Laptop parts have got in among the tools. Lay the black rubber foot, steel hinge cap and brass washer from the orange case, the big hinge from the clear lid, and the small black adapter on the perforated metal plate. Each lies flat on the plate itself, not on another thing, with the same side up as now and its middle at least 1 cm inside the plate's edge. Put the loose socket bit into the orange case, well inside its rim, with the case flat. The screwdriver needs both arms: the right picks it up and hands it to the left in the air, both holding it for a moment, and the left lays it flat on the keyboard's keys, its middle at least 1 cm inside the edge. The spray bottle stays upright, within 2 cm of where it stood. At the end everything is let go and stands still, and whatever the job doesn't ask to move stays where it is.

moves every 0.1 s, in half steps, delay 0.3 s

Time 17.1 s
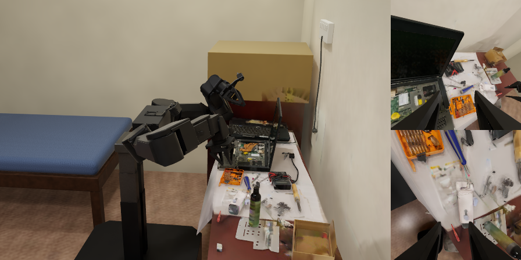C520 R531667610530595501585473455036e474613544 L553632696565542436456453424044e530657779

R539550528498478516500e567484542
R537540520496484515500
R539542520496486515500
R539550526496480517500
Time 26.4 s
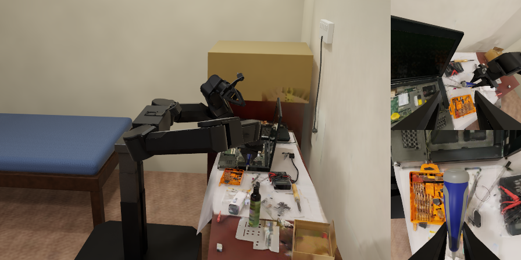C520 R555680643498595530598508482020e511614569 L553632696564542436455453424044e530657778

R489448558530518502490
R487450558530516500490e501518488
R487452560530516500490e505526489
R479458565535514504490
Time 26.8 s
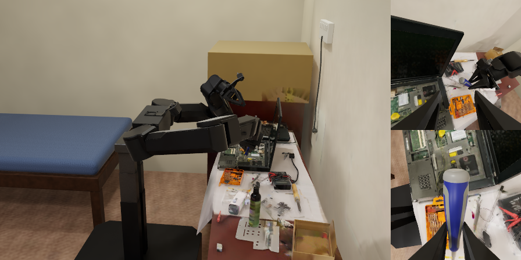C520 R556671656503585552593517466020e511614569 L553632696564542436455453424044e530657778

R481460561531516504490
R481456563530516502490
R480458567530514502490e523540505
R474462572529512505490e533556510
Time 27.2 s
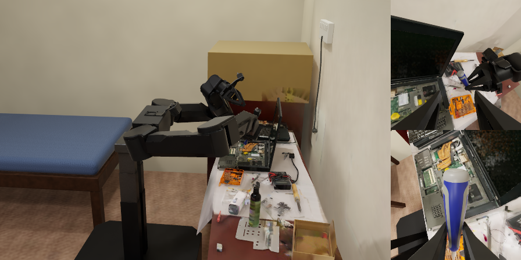C520 R557662667513571569585527456020e512618568 L553632696564542436455453424044e530657778

R472462574533510504490
R472454572532510502490
R475456561528512501490e535550526
R474468555522508501490e540566530
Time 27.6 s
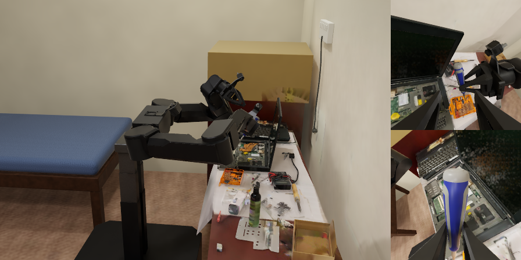C520 R558656676523558578577538449020e515624568 L553632696564542436455453424044e530657778

R473478541516498498490
R476482521506494497490
R489484505
R490484503
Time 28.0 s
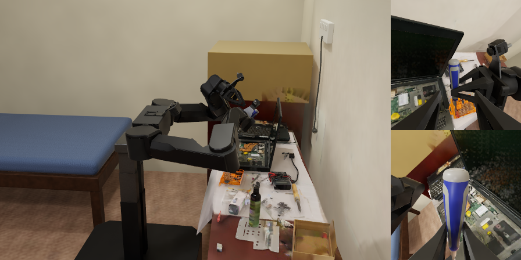C520 R556650688532542585569551449020e522634573 L553632696564542436455453424044e530657778

R490486503
R490486503
R492490503
R494494503
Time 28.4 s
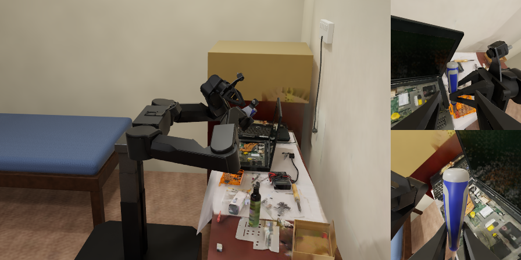C520 R555650690531541586569552450020e523635574 L553632696565542436455453424044e530657778

R498496502
R498496502
hold
hold
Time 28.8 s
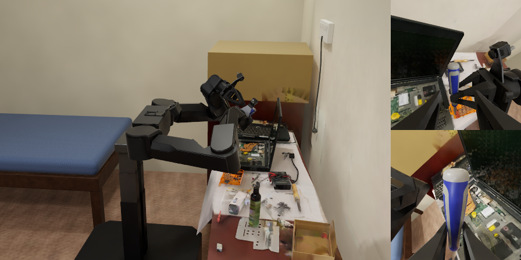C520 R555649690531540586570552451019e523635574 L553632696565542436455453424044e530657778

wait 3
L517512490
L530522480
L532530478e505512491
L529546474501500512500e505512493
L526542485503498510500
L525532487501498506500
L520536486501500508500
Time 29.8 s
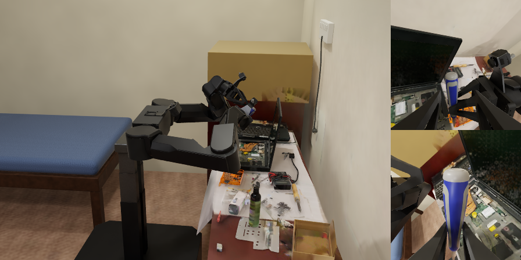C520 R554649690531540586570552451020e523635574 L556631694567538436454453425044e531658777

L516538482503500510500e502508496
L516536484501500510500e500504498
L513530486503502508500
L515520490
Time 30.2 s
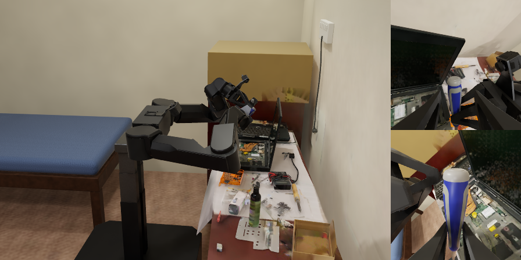C520 R554649690531540586570552451020e523635574 L560633692567539437455454424044e531658777

L513522490
L509524493501500506460
L505524493501500506460
L505524493501500508470
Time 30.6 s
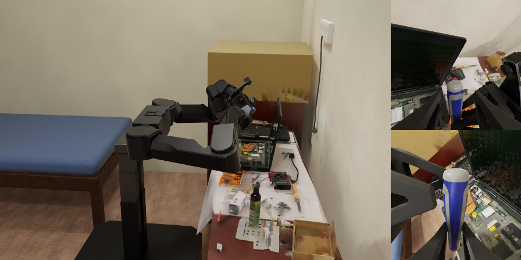C520 R554649690531540586570552451020e523635574 L562635690567540437455453424044e532658776

L503524492503502508483
L503524492503502506484
L503522492501502506484
L501522494501502506490
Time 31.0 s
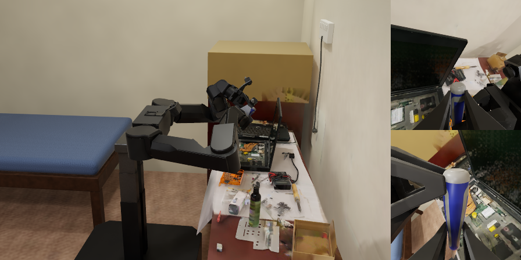C520 R554649690531540586570552451020e523635574 L563635690567539437456453423017e532658776

R498496500 L499516494
R496492500 L499514494
R496492500 L499514494
R496492502 L499514494
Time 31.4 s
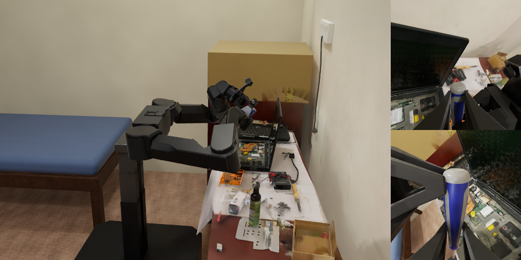C520 R555650690531541586570552450020e523635574 L563636690567540437456453423017e532659776

R496492502 L499514494
R496492500 L499514494
R496492500 L499514494
R496492500 L499514494
R496494500 L499514494
R496494500 L499514494
R496494500 L499514494
R496494500 L499514494500502504516
R496494500 L499514494500500504516
R496494502 L499514494501502506514
R504510498 L498508498
R506512497 L500500504
R506510497 L500496504
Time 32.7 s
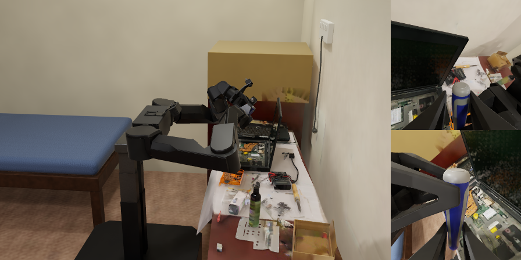C520 R554647690530538587571552453020e523635574 L563638689566541437456453424030e532659775

R504506498 L500498504
R504502498 L504500500
R504502500 L508502497
L509504495
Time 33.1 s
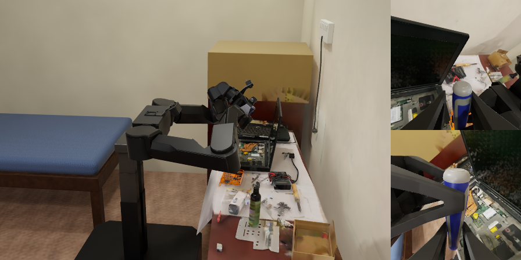C520 R554647690531539587571552452019e523635574 L563639688565542437456453424031e532660775

L511504493
L511504493
L509504493
L505504495500498500468
L504504496502498500468
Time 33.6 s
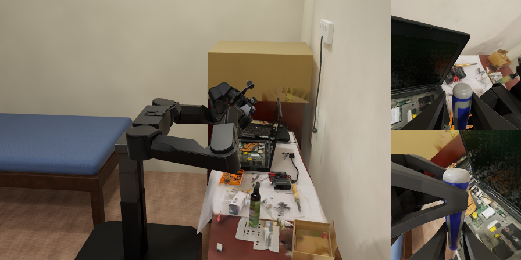C520 R554648690531539587571551451019e523635574 L564639688565542437456452424031e532661775

L504502500502498500479
L504500500500498500479
L504498500500500500479
hold
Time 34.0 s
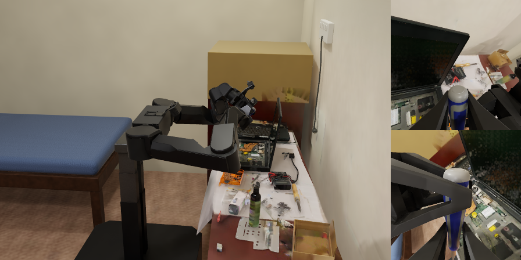C520 R554649690531540586570552451019e523635574 L564639687565542436456453424021e533661774

hold
hold
hold
hold
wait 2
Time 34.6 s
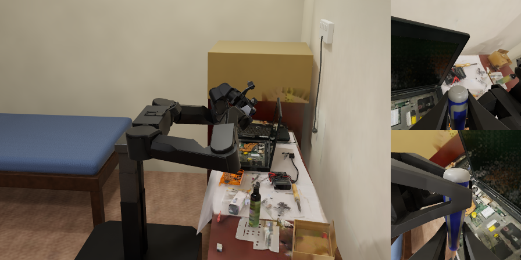C520 R555649690531540586570552451019e523635574 L565640687565542436456453424021e533661774

R500498500500500498515
R498498500500500498515
R498498500500500500513
L494500499
L494500499
L494500499
hold
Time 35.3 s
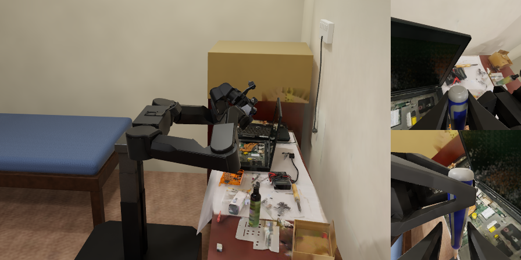C520 R555648690531539586570552451032e523635574 L566640687565542437457452424021e533661774

R494496485
R488488469
R483476444e475530455 L501514526509500507490
R483466427e467542443 L504526552516500514490
R490476451506502499500 L510522553511496511490
R498510470496498498488 L515520557511494511490
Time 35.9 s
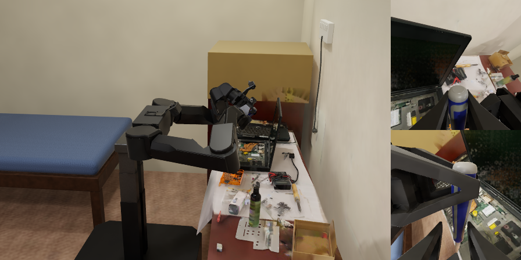C520 R552647688530541586571551451032e521635572 L565640687564543437456453423021e532661775

R502522480490492497488e499532492 L509532559514500518490e452478554
R507526477488494497493e499538492 L515530575516496518490e441470563
R508526479490492499500 L523524588518490516490
R505524477485488494500 L515518575516496516490
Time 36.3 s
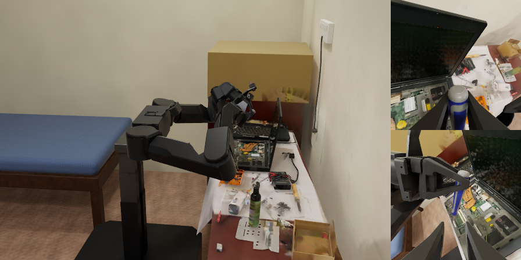C520 R549642680529541586574547453024e517639566 L564646694558555440458457420021e527660782

R515526470483492494500 L512518571516496516490
R520530465483494494500e488510485 L515518575516496516490e447452543
R516526468483492492500e490510487 L515520575518496516490e446448539
R513526470485490496500 L520502586519492510490
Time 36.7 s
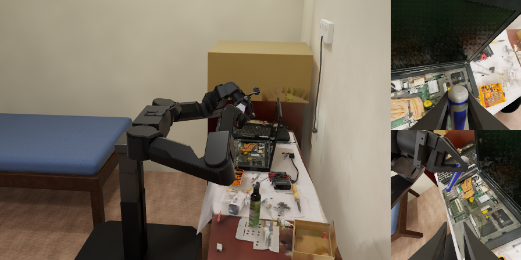C520 R546647678520549585582539458020e517643565 L566654708551569449463463415021e516656792

R516530468485492496500 L519492578515494508490
R518532468483494496500 L517500577515494508490
R515532470483492496500 L517498577515494508490e464454518
R515528470483492494500 L517496579517496508490e466450516
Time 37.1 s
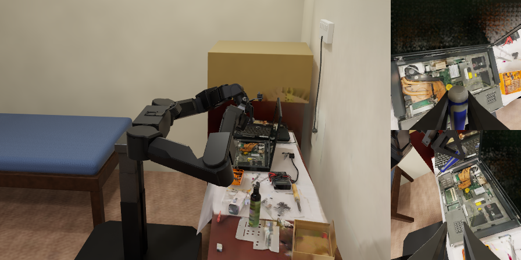C520 R545651674515558580589527464020e516643563 L567664721537583458467470411021e508650799

R516530468481492494500 L516496581517494510490
R514526468483492494500 L519500578515492510490
R515522470483492494500 L517500575515496510490
R514522468483492492500 L519496578517496508490
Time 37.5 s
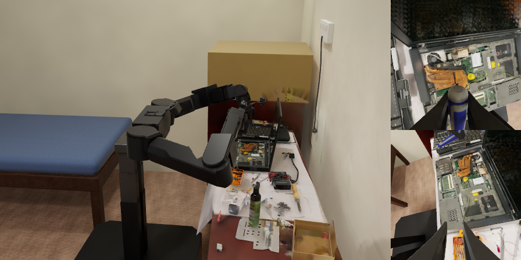C520 R545656671510566575593520470020e516642563 L568669732528590468468477408021e503646802

R517522470483492492500 L516494581517494508490
R515524470483492494500 L516500581515494510490
R515524470483492492500 L513502579516494512490
R513524470483492492500 L515498579515492510490
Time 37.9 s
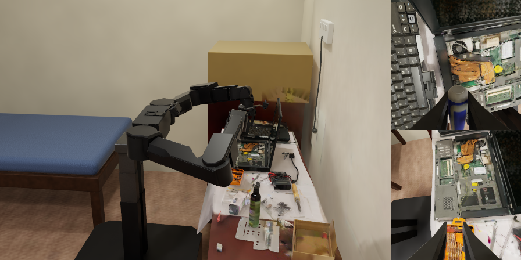C520 R544662667506575566598510481020e515641563 L570677747516597482470488406021e500639802

R509524471481488492500 L516504569515494508490
R510526469479486490500 L517516560513496509490
R511520477485492494500e494468501 L515508543511498505490
R509524475483490492500e494462503 L516504520505498495490
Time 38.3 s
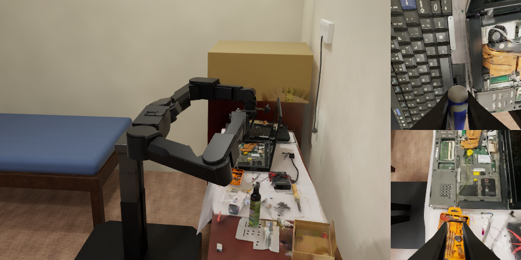C520 R544667663504582556600502491020e516640563 L571684761504600495471496404021e499631801

R508530465475484489500 L517508504501498492490
R510538463473484489500 L510508501e503482494
R508538467475482489500 L504508502e503482494
R503532471475480489500e500456514
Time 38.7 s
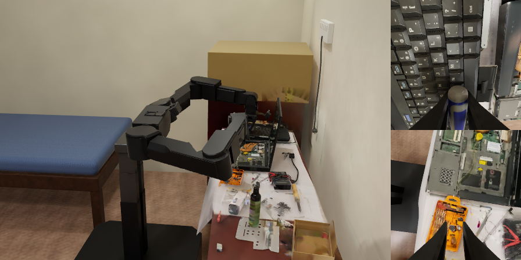C520 R543671660503588548600495502020e515636564 L571690768498600500472499404021e501630800

R503532473475480489500e500446518 L502496502
R506530467470480485500 L502496502
R501538472473480489500 L502496502
R497538474473478491500
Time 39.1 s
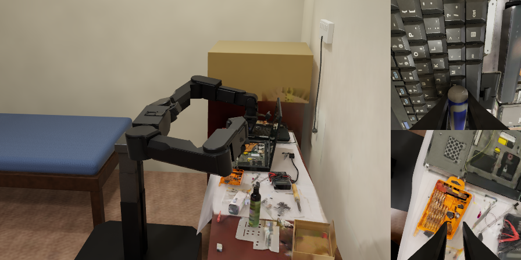C520 R543680652505596528597488522020e516632566 L572692768500600500473500404021e501629799

R497534476475478489500e505460526
R497532478475478489500e504450530 L502496502
R495522476473478489500 L502496502
R497518488483486494500 L502496502
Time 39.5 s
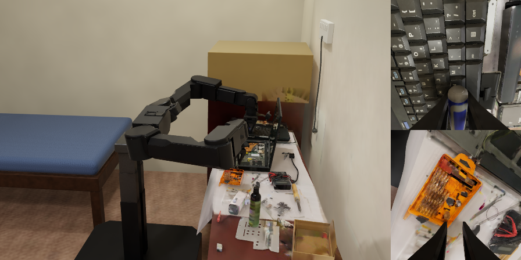C520 R543687647512599512591485539020e517627569 L572692768500600500473500404021e501629799

R497518490492494497500e502482514 L502496502
R499518490496496498500e497480510 L502496502
R498514486494498499500 L500498502
R499516490494498499500 L500496502
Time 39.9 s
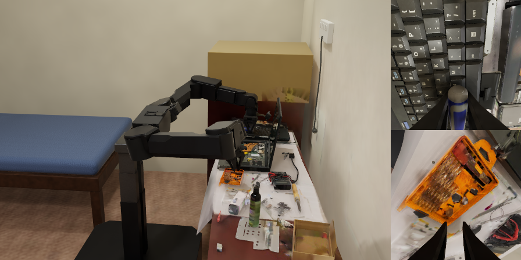C520 R543690644517599500584486552020e518621574 L572692768500600500473500404021e501629799

R497516492 L502496502
R497520494496496500500 L502496504
R499516494 L500496502
R496514496e500494504 L500496504
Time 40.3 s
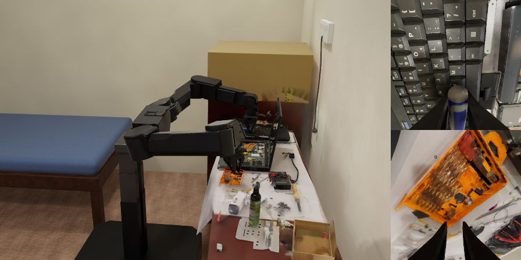C520 R543693643519598498583486554020e518619575 L572692768500600500473500404021e501629799

R496512496e500494504 L500496502
R497506494 L500498502
L500498502
L502496504
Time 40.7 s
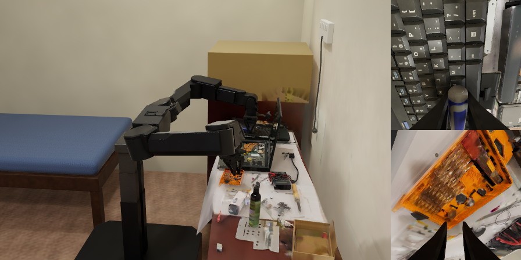C520 R543694642519598497582486555020e518619575 L572692768500600500473500404021e501629799

L502496504
L500496502
L502496504
L500496502
R502510502 L500496504
R502518502 L500496502
R498518502 L500498502
R498520502 L500498502
R498524502 L500496504
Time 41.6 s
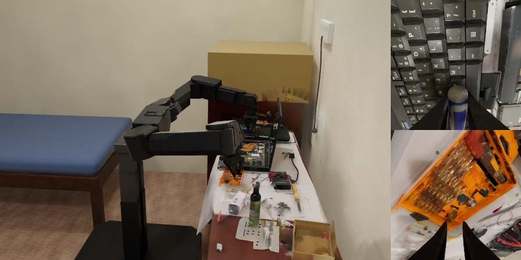C520 R543695641520598496582486556020e518619576 L572692768500600500473500404021e501629799

R498522502 L502496504
R500520502 L500496504
R502522502 L500496504
R500522502 L500496502
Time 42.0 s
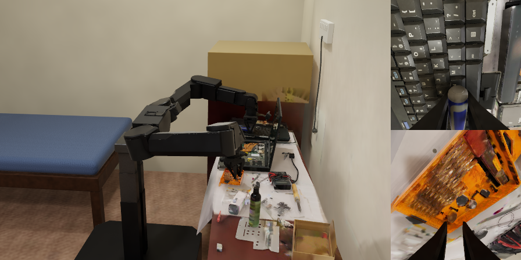C520 R544697641521598496581485556020e519620576 L572692768500600500473500404021e501629799

R500516502 L500498502
R500510502 L500498502
R500508502 L502496504
R500508502 L502496504
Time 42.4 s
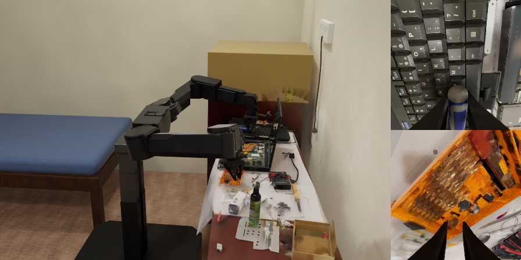C520 R544699641520598496581486557020e520622576 L572692768500600500473500404021e501629799

R500508502 L500496502
R500508502 L500496502
R500504500 L500496502
L502496504
L502496504
L500498502
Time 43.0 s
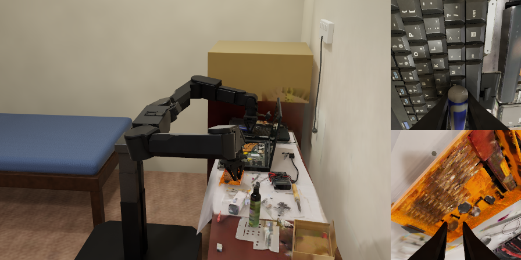C520 R544700642519598496581486556020e520622576 L572692768500600500473500404021e501629799

R500504500 L500496504
R500506500 L500496504
R500508500 L502496502
R500506500
R500504500 L500496504
L500496502
R500500500502500498480 L500496504
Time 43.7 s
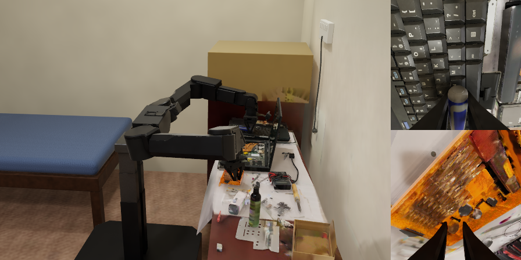C520 R544701642519598496582486556020e521623576 L572692768500600500473500404021e501629799

R500500500500500498480 L500498504
R496500498500500502488 L500498504
R498500500500500502488 L500496504
R498500498500500500488 L500496504
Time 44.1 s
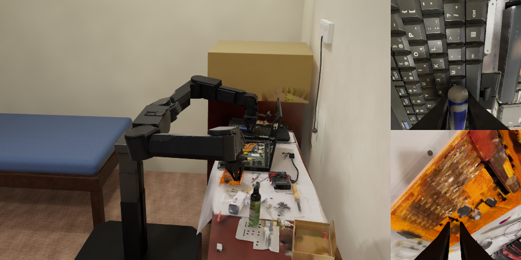C520 R544702642520598496582486556012e521624576 L572692768500600500473500404021e501629799

L500496504
L500498504
L500498502
L500496502
L502496504
L502496504
L500496502
R498488500 L500496504500500500517
R494476501 L500496502500500500517
R494450503 L498470504500498500516
R498426502 L497444508
R508410497499500494490 L500432504499498490500
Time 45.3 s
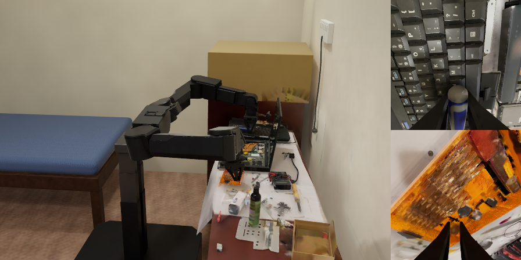C520 R544702642520598496582486556012e521624576 L572692768500600500472500404022e501629799

R508410497 L508424499495500476500
R507412495501502494490 L500430504495500474500
R512436497501502492490 L500446502498500480500
R509448473501496492490 L502442498495500476500
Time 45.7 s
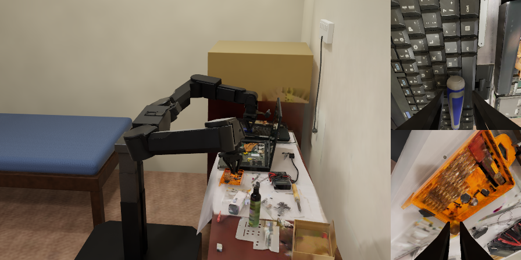C520 R541693642516599496582489556012e518616576 L571689768498600501472500404037e501628799

R502452447500490496490e451474461 L502438496495502470500
R506442435501494492490e440474451 L496432500494502468500
R510458430499492488490 L496438500495500472500
R504480429501490492490 L498442496495502474500
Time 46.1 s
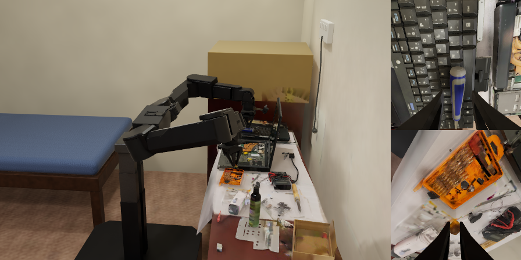C520 R540682639516599496579490560012e512609574 L570684769508600499473501404037e495628802

R500486428503490494490 L500444496497502476500
R500492452502494496490 L502450498498500480500
R499496454502494498490 L504458498496502484500
R497494442500486496490 L506460499499502488500
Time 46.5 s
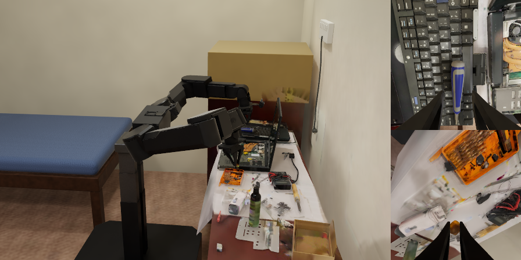C520 R540676626520598497574487566012e503608565 L568680770518598497473502404037e488630805

R497494426502490496490 L506462501499498490500e486488502
R500494450504496496490 L506462501499498488500
R503492453503494494490 L504466498499500490500
R501492437499488494490 L500484496
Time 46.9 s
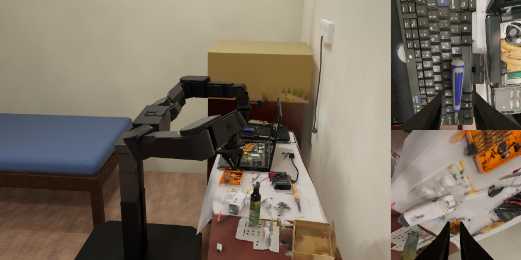C520 R539676613522598498566487574012e496615555 L568678770523597496473503404037e486630806

R491490426502490496490 L500486500
R485476455499490494490 L500490502
R479486460500488496490 L500496502
R488492445498484496490e433486479
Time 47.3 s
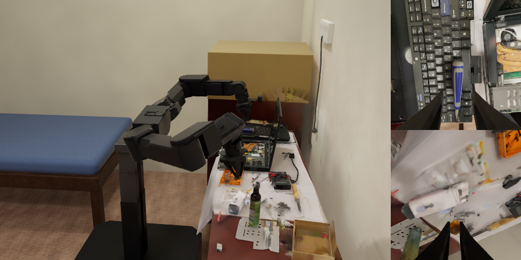C520 R541678603523597501563485577012e490619548 L568674770527596496473504404037e485629806

R476494432500486498490
R484494447493490495490
R486498449498492498490
R495494440498486496490
